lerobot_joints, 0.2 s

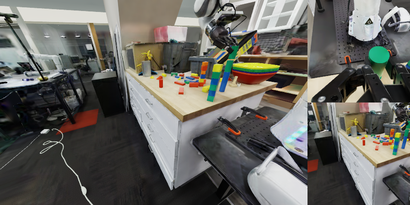R joints 0 11 -12 -110 0 67 -4, 340 -72 227, -80 13 -59, 17 99 0, 29. Camera -9 538 250, 82 -34 -47, -41 -91 -6
{"j1.pos": -0.3, "j2.pos": 11.3, "j3.pos": -11.6, "j4.pos": -109.7, "j5.pos": 0.4, "j6.pos": 66.9, "j7.pos": -4.1, "grip.pos": 33}

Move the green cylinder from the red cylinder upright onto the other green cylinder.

{"j1.pos": -0.4, "j2.pos": 12.6, "j3.pos": -11.6, "j4.pos": -109.0, "j5.pos": 0.8, "j6.pos": 67.0, "j7.pos": -3.9, "grip.pos": 0}
